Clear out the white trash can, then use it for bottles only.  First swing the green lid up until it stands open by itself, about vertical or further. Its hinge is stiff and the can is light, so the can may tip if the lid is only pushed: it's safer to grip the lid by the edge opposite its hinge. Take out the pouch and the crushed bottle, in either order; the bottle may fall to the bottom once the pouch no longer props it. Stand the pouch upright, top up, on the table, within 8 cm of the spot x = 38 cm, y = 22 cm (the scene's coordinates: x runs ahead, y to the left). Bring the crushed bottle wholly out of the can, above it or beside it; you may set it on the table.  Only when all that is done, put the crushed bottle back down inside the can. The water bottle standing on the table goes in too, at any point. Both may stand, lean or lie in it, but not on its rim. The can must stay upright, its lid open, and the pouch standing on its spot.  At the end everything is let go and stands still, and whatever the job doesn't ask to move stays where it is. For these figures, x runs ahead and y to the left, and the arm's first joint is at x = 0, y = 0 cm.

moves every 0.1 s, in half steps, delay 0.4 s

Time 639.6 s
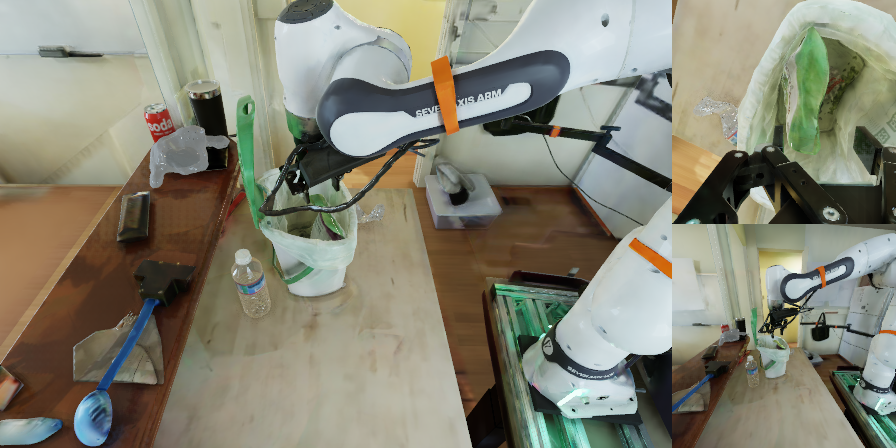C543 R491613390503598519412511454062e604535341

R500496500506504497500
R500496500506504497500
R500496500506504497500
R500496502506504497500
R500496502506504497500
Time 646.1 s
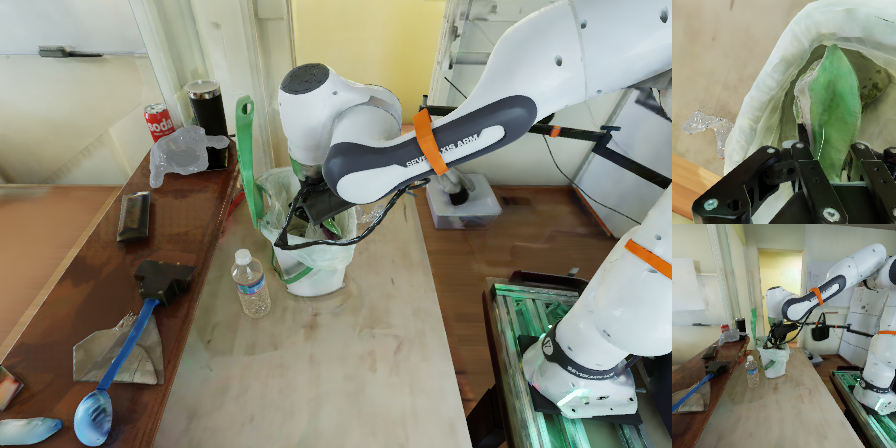C543 R493633391506597522412516454025e601536344

R498508498
R498508498
R498508498
R498496498
R498484498
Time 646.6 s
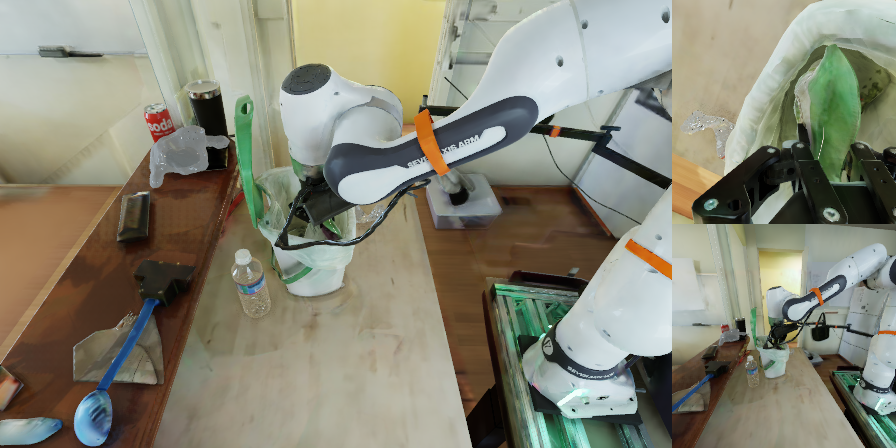C543 R493633392505597522412515454025e601535344

R498452498
R498422498
R499390494498500500478
R509368491497500496479
R516350482497500490479
R519342473498500486479
R518336467498500484490
R518336465498500484490
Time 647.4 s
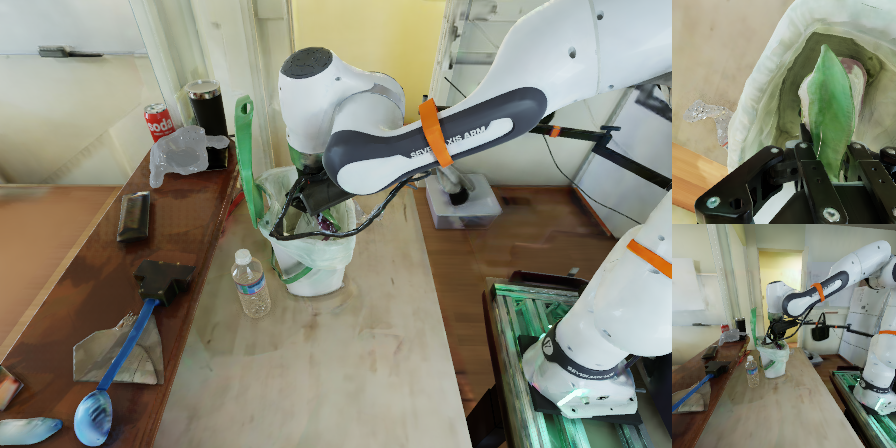C543 R491620392503597525411514456021e603535342

R516338470498500484490
R517340474500500482490
R512366484500498484490
R505394493498496486490
R500438500494496489490
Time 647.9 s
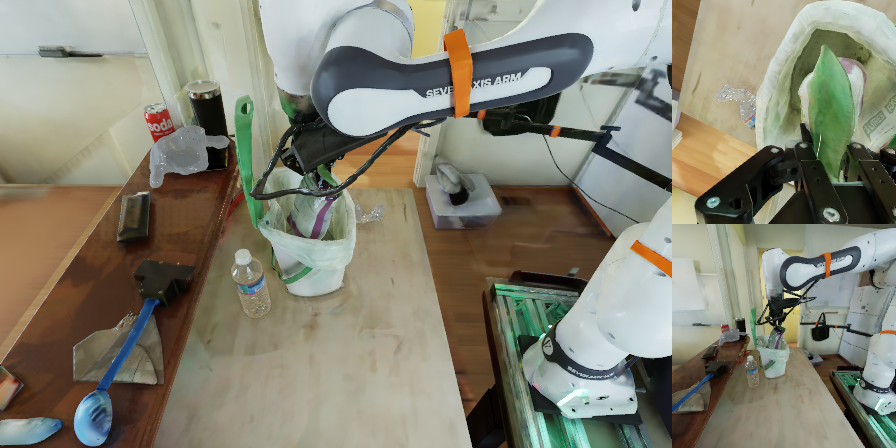C543 R493595387507596527411518458021e604535340

R501466504495496491490
R503484506495496491490
R506488503497496490490
R510488501497496490490
R512484498497496490490
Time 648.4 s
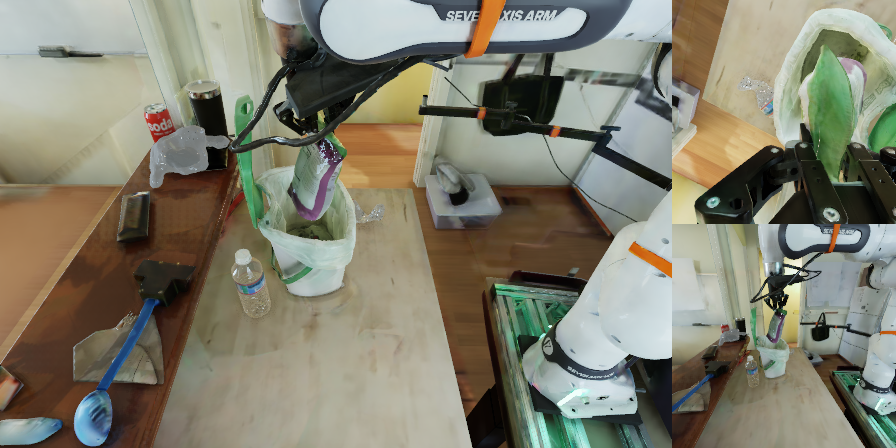C543 R493578385510596528412521458021e602535341

R514484498497496490490
R514484498497496490490
R514484498497496490490
R514484498497496492490
R512486498497496492490
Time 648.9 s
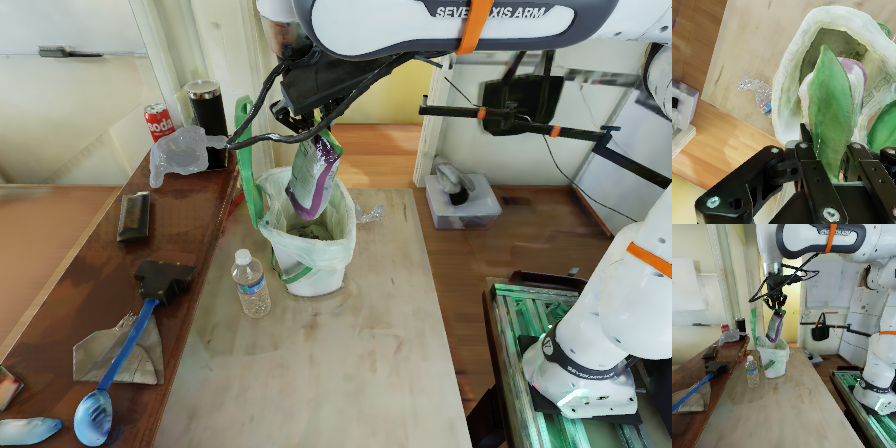C543 R492578386510596527412521458021e600536342

R512486498497496492490
R512486498497496492490
R520482469499484490490
R527476442500470488490
R529476432502468488490
R540480418504462487490
R549486413506460487490
R553492426507464489490
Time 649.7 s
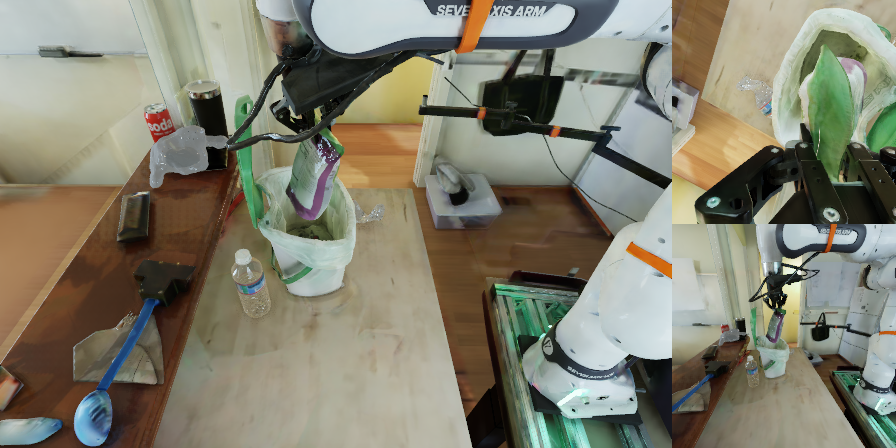C543 R492577382510596528415523452021e601535341

R555502424509462489490
R552510423507458491490
R546512433507462493490
R543520428505460493490
R544526424505458493490
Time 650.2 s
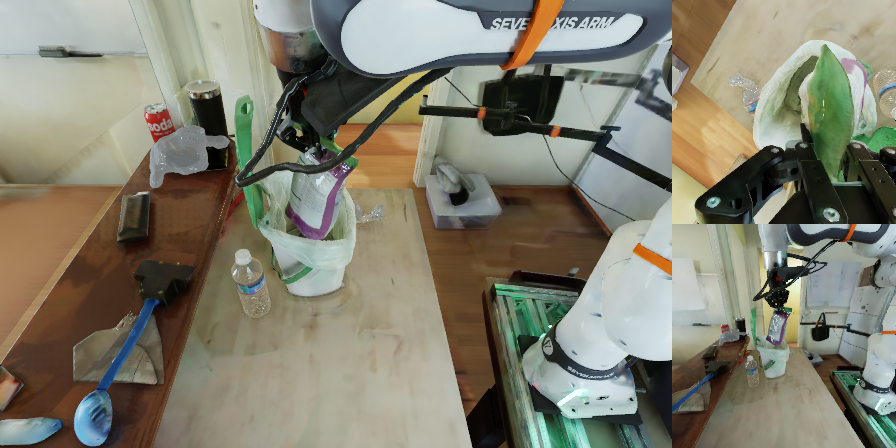C543 R495575368508594532428528437021e606534336

R539526432503464494490
R541532428503462494490
R541536426503458494490
R538532436503462496490
R539538432503460496490
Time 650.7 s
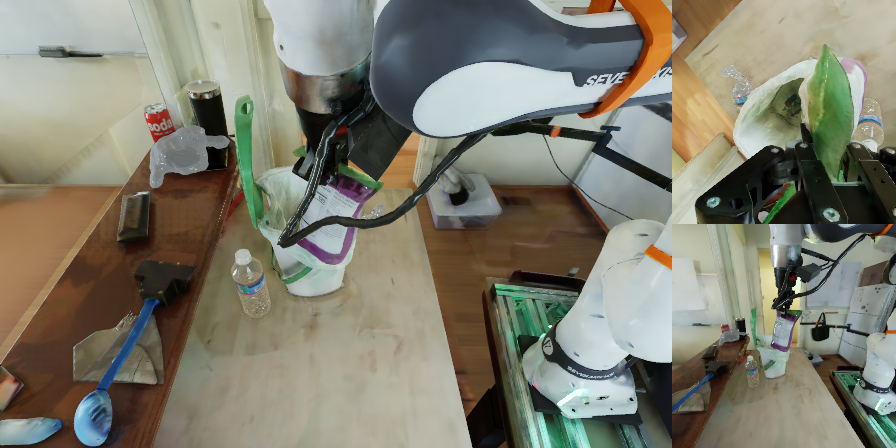C543 R500578354504592538447534423021e615533330

R541542430503458494490
R538538438501464494490
R538544436503462494490
R538548435503458494490
R535544443501464496490
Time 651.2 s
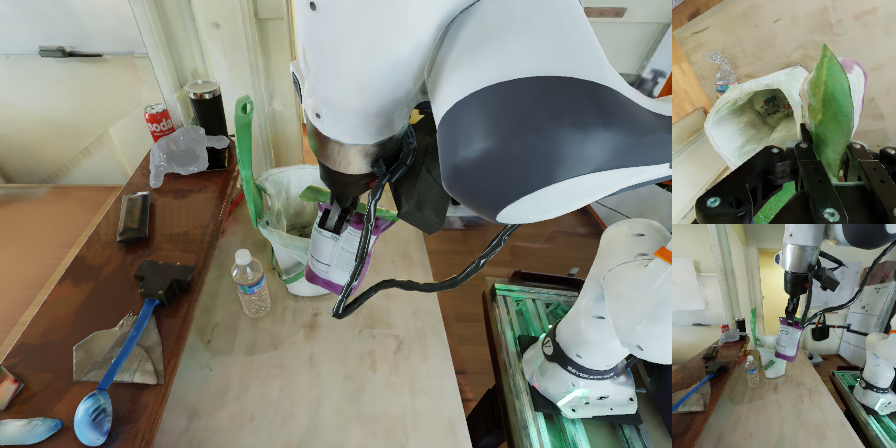C543 R504584341498591541468539414021e624533326

R537548441503462496490
R536550439503458494490
R534544449503464496490
R535550445503462494490
R535554443503460494490
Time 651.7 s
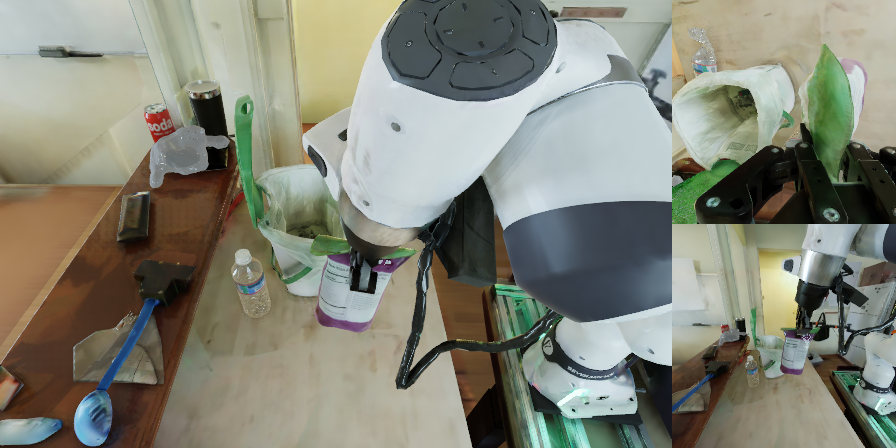C543 R508593327491590543492542410021e631534325

R532548451501464494490
R532554449503462494490
R533558447503458494490
R528550456503464496490
R532554455503462496490
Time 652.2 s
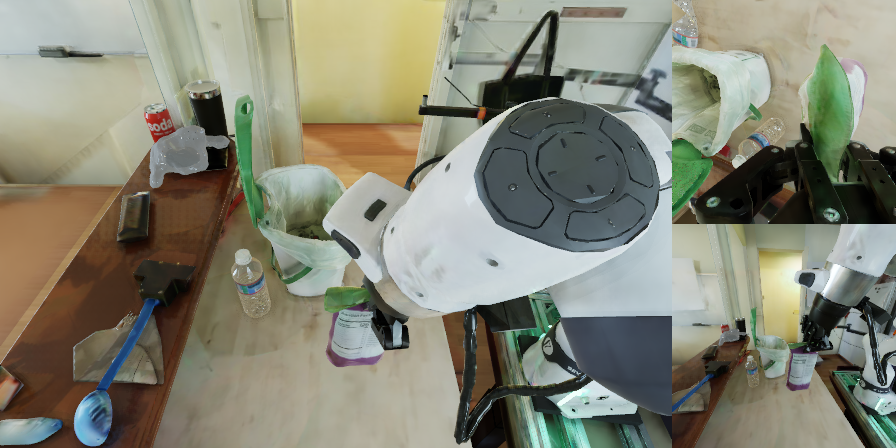C543 R511602316484589543515545412021e637535325

R532558453503460494490
R527550462503464496490
R527556460505462495490e533510494
R527560458505458495490e529508494
R524550469505464495490
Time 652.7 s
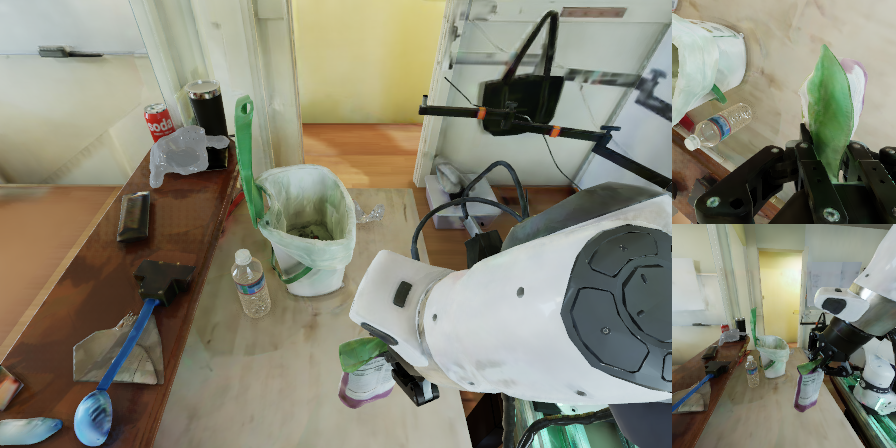C543 R514611307478589541535546418021e639535325

R526558468505462493490
R524562469505460493490
R521554475505466495490
R516556486504476497490
R508554497504484499490
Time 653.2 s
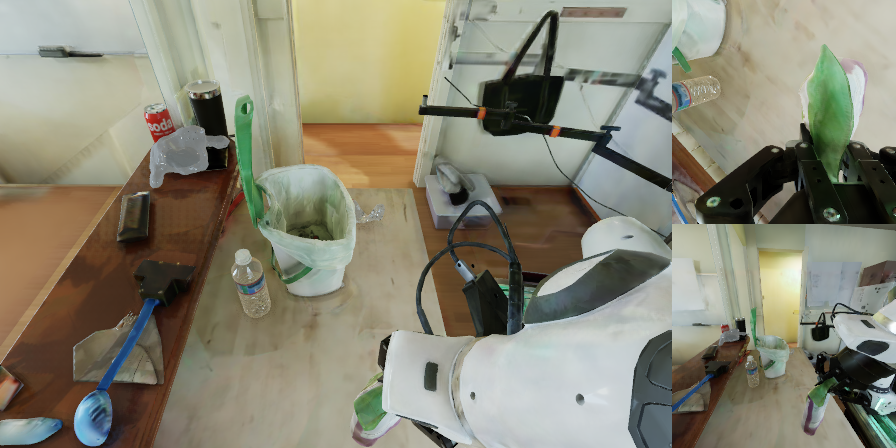C543 R518622298472588537555547430021e641536326

R503550504502490500490
R499546506504492499490
R499538506
R497532506
R495526507
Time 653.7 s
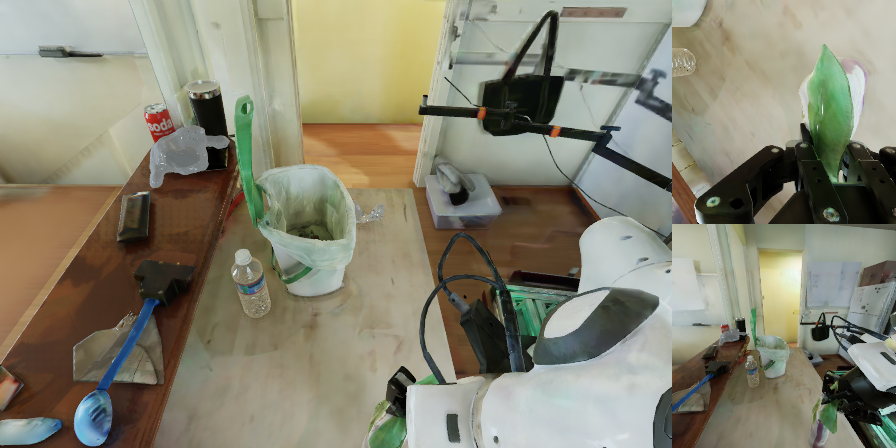C543 R521633293468589533565546440021e641535326

R495522509
R493522509
R493522511
R493520511
R495514511
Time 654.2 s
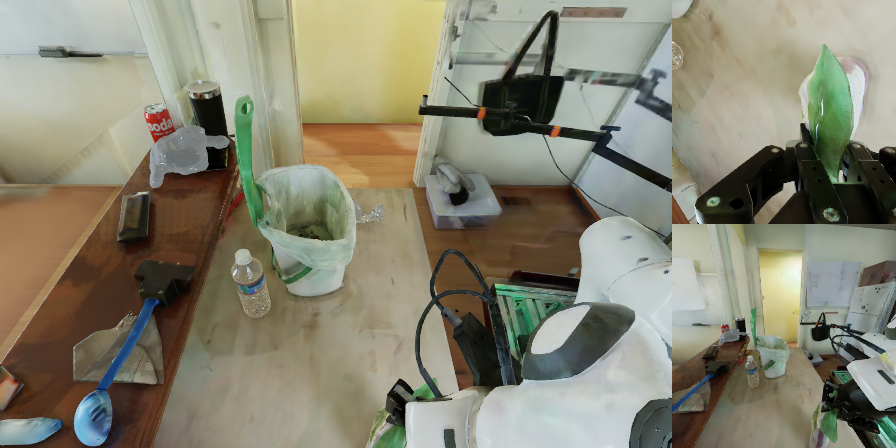C543 R521639293468589533568546443021e639535326

R495508509
R495502509
R495502509
R493502511
R493502511
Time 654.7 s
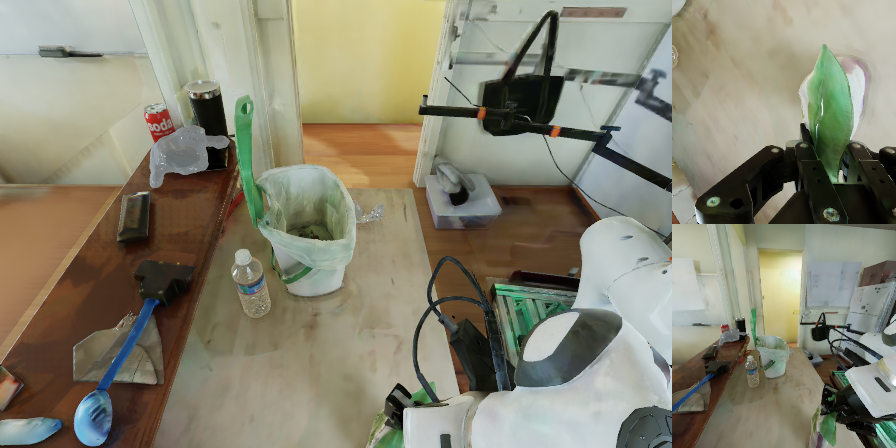C543 R521641293468589533568546443020e637535326

R493502511
R495502511
R495502511
R495502509
R497502508
R497502508
R497502508
R497502508
R497502508
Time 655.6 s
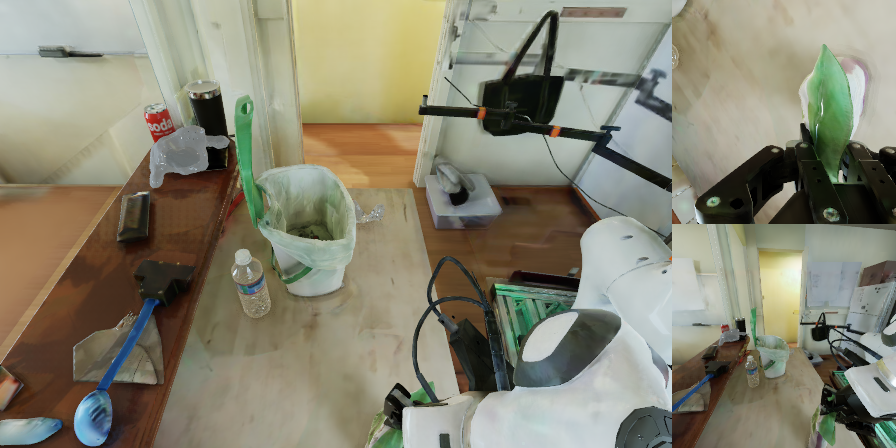C543 R521641293468589533568546443020e637535325

R497502506
R499502506
R501502504
R503502504
hold
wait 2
